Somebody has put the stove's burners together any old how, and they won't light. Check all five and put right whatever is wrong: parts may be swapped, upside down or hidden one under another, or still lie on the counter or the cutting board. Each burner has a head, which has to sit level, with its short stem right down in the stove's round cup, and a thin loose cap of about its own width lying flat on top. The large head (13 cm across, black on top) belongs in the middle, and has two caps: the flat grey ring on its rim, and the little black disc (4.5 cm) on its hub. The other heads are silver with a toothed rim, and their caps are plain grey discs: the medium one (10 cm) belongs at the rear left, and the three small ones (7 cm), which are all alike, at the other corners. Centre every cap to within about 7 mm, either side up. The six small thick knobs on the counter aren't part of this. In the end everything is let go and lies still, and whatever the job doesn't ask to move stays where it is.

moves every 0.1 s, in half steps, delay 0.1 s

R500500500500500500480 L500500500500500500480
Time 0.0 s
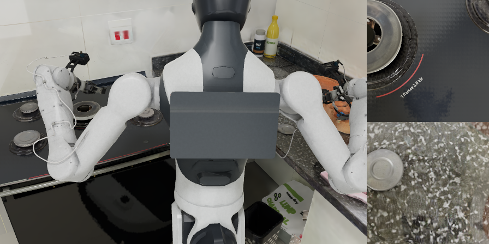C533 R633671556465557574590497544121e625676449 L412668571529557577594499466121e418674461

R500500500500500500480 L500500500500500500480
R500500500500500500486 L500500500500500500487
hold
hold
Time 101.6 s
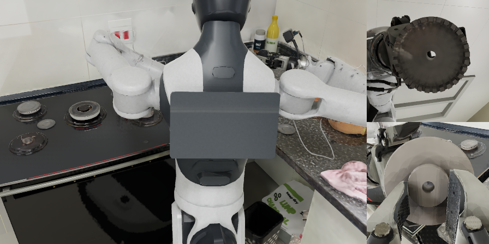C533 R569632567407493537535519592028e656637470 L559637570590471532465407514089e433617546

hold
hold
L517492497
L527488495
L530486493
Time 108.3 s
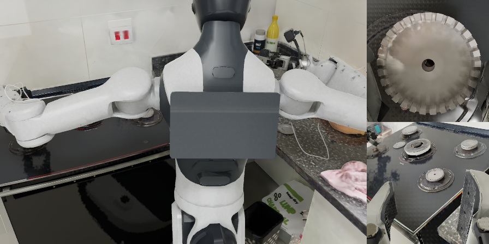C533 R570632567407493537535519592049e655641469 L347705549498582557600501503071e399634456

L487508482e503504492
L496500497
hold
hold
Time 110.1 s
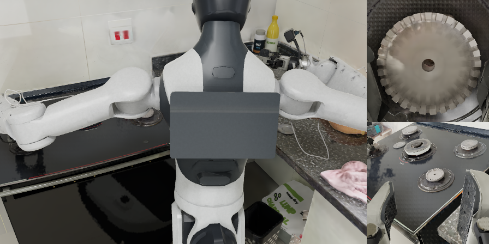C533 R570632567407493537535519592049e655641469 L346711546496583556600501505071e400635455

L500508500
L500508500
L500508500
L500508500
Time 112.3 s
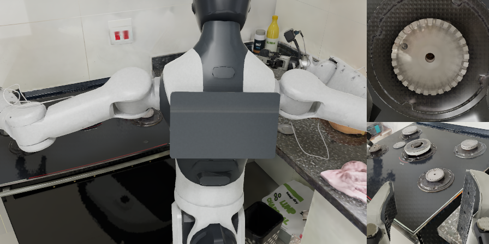C533 R570632567407493537535519592049e655641469 L345703547496582557600501506085e400634454

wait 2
L499502506e497496508
L496504524494496497500e487486526
L492508545489490494500e476474555
L494512562485486493500e470464578
L496518572481482495500e473460599
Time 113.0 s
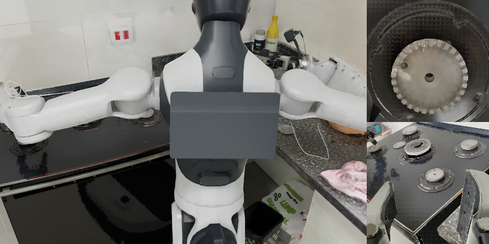C533 R570632567407493537535519592049e655641469 L344703553496585553599498511085e397631462

L501520579477480494500e479460614
L509522581474480496500e489464624
L515524578476478498500e501470624
L526524573478480498500e511478615
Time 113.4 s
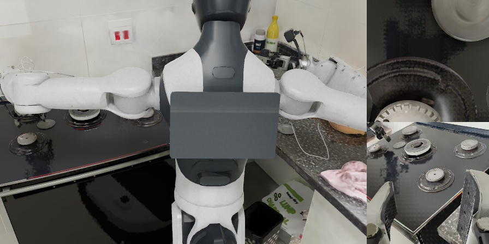C533 R570632567407493537535519592049e655641469 L346707570493592539596496527085e394623484

L526514563480484501500e517484600
L524510551486488502500e517492578
L514510527491492503500e513496545
L503506507e505498517
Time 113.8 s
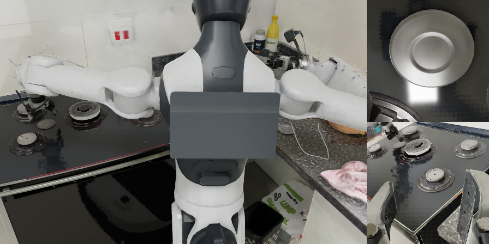C533 R570632567407493537535519592049e655641469 L352710582490596527592499538085e396620502

hold
hold
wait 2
L503520496
L506540491500500502500
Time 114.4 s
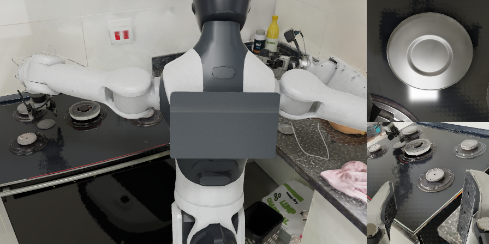C533 R570632567407493537535519592049e655641469 L352711583489596526592500539085e397620504

L504542487
L503532492
L500518498e507496519
L498510498e507490517
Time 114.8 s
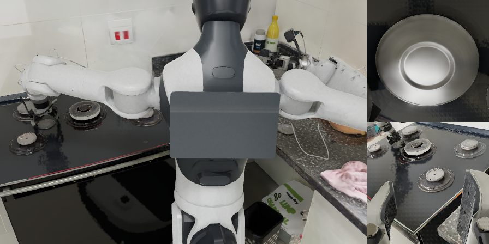C533 R570632567407493537535519592049e655641469 L353718582489596527592500540085e397621505

L497504495498502502460
L497504493498502500460
L497504491498500500460
L497504491496500501460
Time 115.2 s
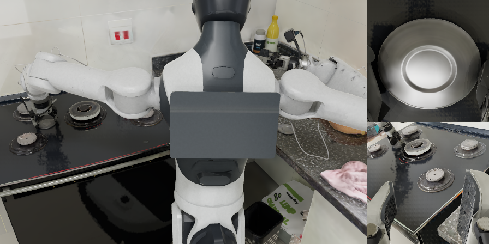C533 R570632567407493537535519592049e655641469 L352717582489596527592500539070e398620506

L499490492498500500460
L499476492498500500460
L498438498e496474477
L501408504e493468468
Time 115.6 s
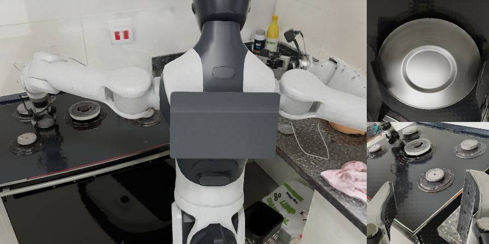C533 R570632567407493537535519592049e655641469 L352712580489596524592501539070e397618504

L499434508
L501476508
hold
hold
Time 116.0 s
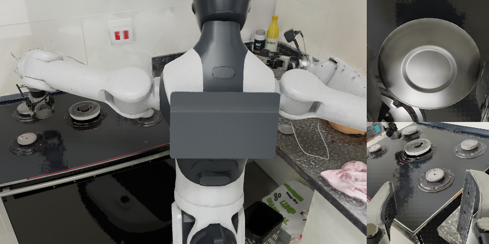C533 R570632567407493537535519592049e655641469 L352704581489596526592500539070e397615501

hold
L499502492500504500490e498504489
L499506471501512496490e491514468
L499508447503520492490e486526441
L491508423503526492490e484536416
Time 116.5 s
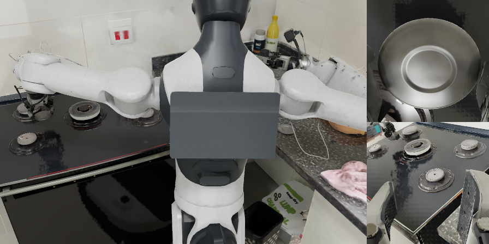C533 R570632567407493537535519592049e655641469 L352705575493596526595499530070e395618494

L485504408503528496490e490542405
L477500399504528501490e496542402
L473498398502524502490e504538407
L476496415501516504490e508534428
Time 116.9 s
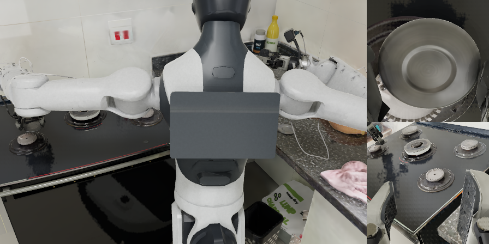C533 R570632567407493537535519592049e655641469 L348706556498596527599499511070e394625478

L486492451501510504490e508520455
L495494483e503508482
hold
hold
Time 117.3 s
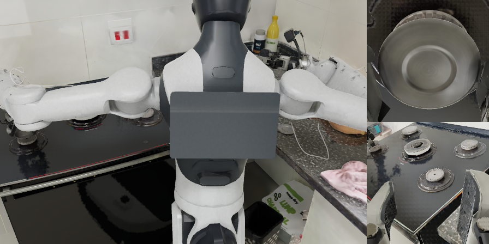C533 R570632567407493537535519592049e655641469 L345705547498596527600501505070e395629470

hold
hold
L500510498
L501520496
L499526496
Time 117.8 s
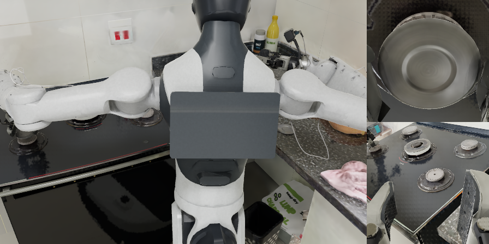C533 R570632567407493537535519592049e655641469 L345706547498596528600501505070e395629470

L498526498
L498518498
L500508498
L500502500500500500516
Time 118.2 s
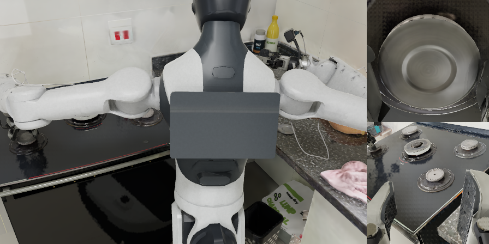C533 R570632567407493537535519592049e655641469 L345711547498596527600501505070e395629471

L500502502500500500516
L500488502500500500513
L500474500
L499430504502500498516
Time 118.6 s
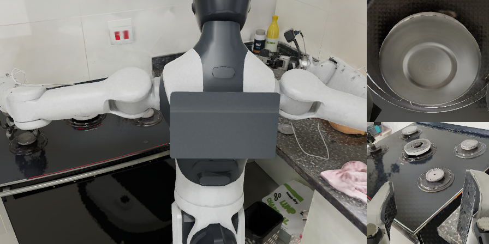C533 R570632567407493537535519592049e655641469 L345708546498596527600501505084e395629470

L499396504502500498516
L500378512506500501510
L500378510
L500426510
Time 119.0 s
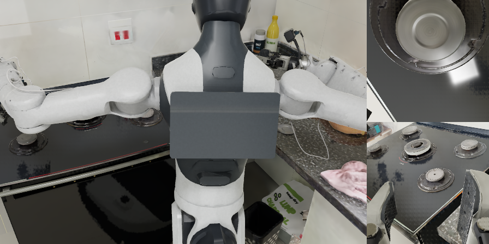C533 R570632567407493537535519592049e655641469 L345690546498597526600501505100e395630468

L498474510
L502496502
hold
hold
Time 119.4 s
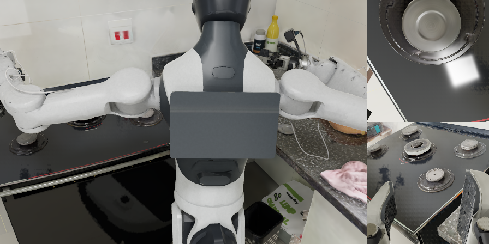C533 R570632567407493537535519592049e655641469 L345683547498596527600501505100e395629468

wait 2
R500512500499500496500e500500500
R502550502495500481500e500500502
R507598505490500462500e501498504
R522638504487498447500e503496509
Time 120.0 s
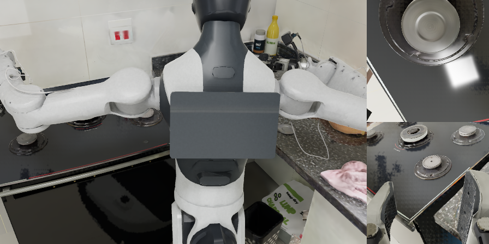C533 R570640567407504537537517591049e655641469 L345683547498596528600501505100e395629468

R543666499482498436500e504496511
R568678495480498430500e504496511
R591674489478500425500e504494513
R608658484478500427500e504494511
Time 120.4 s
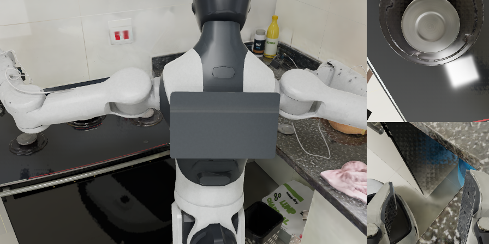C533 R584679566425559531543507590049e656640471 L345683547498596528600501505100e395629468

R615634479479500433500e504496511
R611604478481502442500e502496511
R590572481485502457500e503496507
R555540487490500474500e501498506
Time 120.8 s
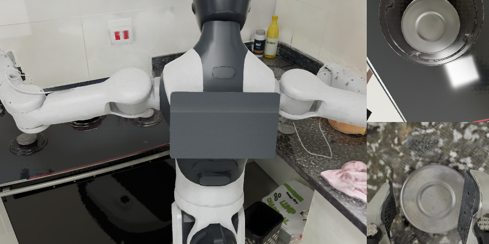C533 R607702562457588522546500589049e656640473 L345683547498596528600501505100e395629468

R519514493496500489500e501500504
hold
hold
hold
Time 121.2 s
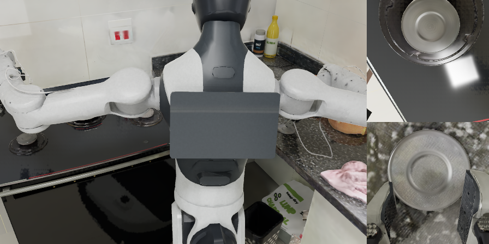C533 R610704561461590520546500589049e656639473 L345683547498596528600501505100e395629468

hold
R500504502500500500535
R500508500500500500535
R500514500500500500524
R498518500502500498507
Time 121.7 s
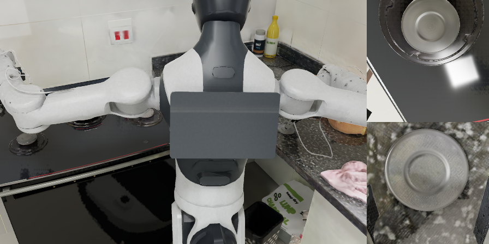C533 R609705561461590520545499589082e656640473 L345683547498596528600501505100e395629468

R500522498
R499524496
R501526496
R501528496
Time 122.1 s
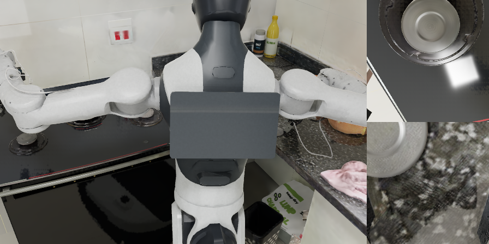C533 R609709561462590522545498589083e656640473 L345683547498596528600501505100e395629468

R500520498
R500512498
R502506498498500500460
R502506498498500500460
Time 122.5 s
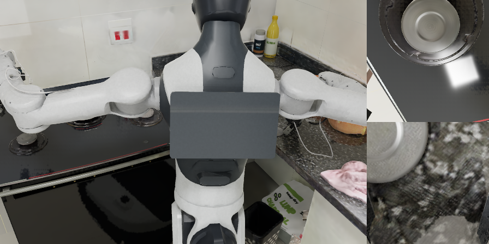C533 R609711561462590521545498589078e656640474 L345683547498596528600501505100e395629468

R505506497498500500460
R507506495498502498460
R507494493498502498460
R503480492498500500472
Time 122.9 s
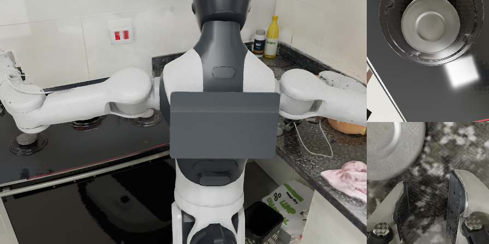C533 R609711562462590522546498589020e656640474 L345683547498596528600501505100e395629468

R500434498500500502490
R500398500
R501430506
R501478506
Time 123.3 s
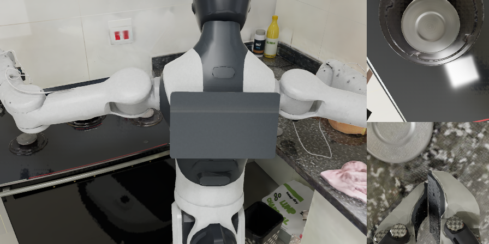C533 R609698561461590521546499589000e656640472 L345683547498596528600501505100e395629468

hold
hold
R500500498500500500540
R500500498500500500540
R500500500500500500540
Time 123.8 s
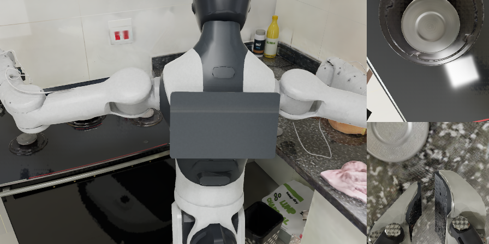C533 R610696561462590521546498589019e656640472 L345683547498596528600501505100e395629468

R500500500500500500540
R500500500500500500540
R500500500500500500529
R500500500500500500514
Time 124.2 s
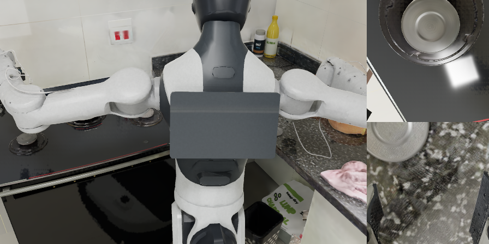C533 R610696561462590521546498589075e656640472 L345683547498596528600501505100e395629468

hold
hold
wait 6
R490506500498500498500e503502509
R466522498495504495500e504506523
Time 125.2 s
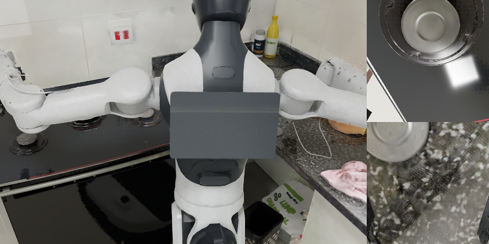C533 R609697561462590521546498589083e656640473 L345683547498596528600501505100e395629468

R442538494491508492500e506508538
R431542488491508490500e506508546
R440534484493506491500e505504541
R460520485495504493500e503502529
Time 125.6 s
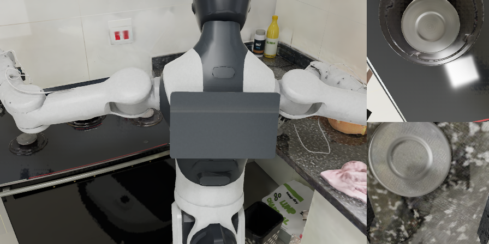C533 R597705559469593518553501585083e657641480 L345683547498596528600501505100e395629468

R483508493e502500513
R496502501
hold
hold
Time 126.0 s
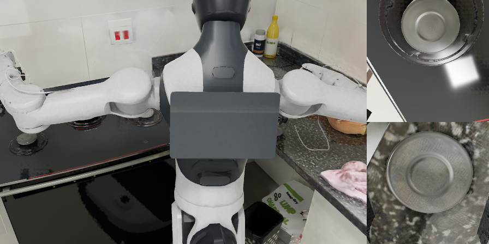C533 R595706558471594517553501585083e657641482 L345683547498596528600501505100e395629468

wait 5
R500502498
R500506498
R498508498
R501510496
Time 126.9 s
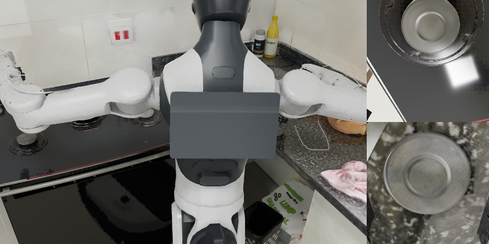C533 R595706558471594518553500585083e657641482 L345683547498596528600501505100e395629468

R501508496
R501508496500500498500
R500508498
R499508496
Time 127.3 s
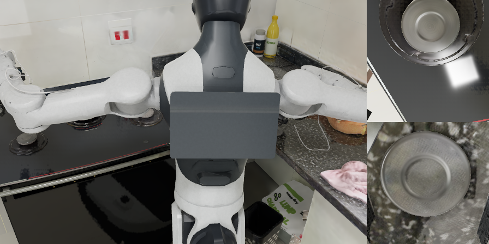C533 R596708558472594519554499584083e657641482 L345683547498596528600501505100e395629468

R499508496
R501508496502498500500
R500508498
R499508496
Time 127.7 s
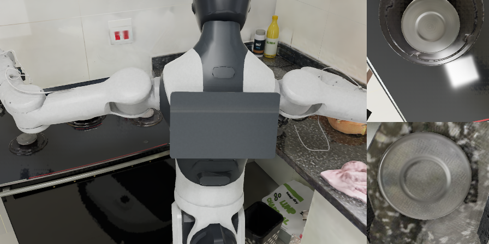C533 R596709558472594520553498585083e657641482 L345683547498596528600501505100e395629468

R499508496
R499508496
R500510498
R500510498
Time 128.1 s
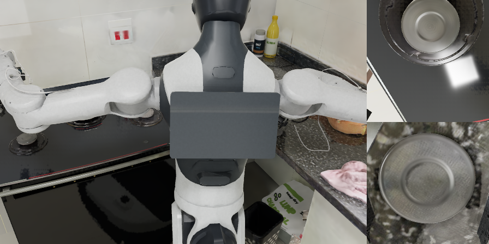C533 R595710558472594520553498585083e657641482 L345683547498596528600501505100e395629468

R501508496
R500506498
R500506498
R500506498
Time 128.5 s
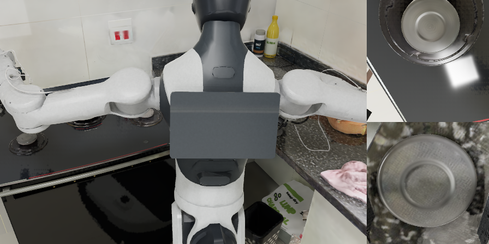C533 R595711558472594520553498585083e657641482 L345683547498596528600501505100e395629468

R500508498
R500508498
R500500500
R500500500
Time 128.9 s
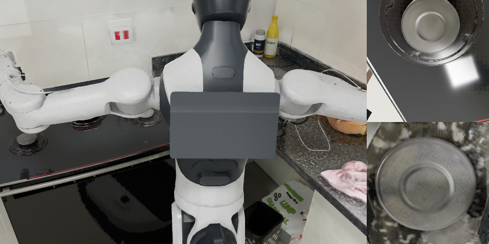C533 R595712559471594520553498585084e657641482 L345683547498596528600501505100e395629468

hold
hold
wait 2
R498500498500500500494
R499498496500502500494
